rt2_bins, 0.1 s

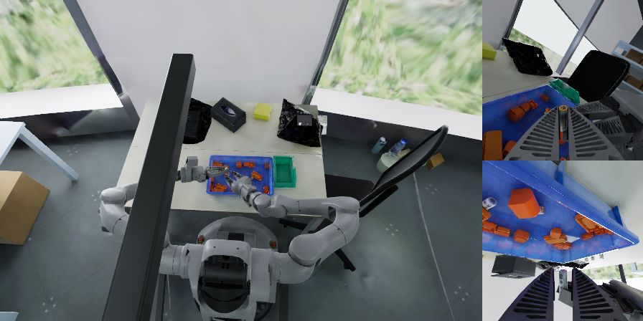R 514 56 126, 68 54 -49, -62 78 0, 29. L 530 77 149, 30 -93 -20, -79 -36 49, 12. Camera -133 -47 1361, 52 3 -86, 7 -100 1

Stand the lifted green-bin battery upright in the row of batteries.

0 124 125 132 128 129 128 190 128 128 128 128 128 128 255
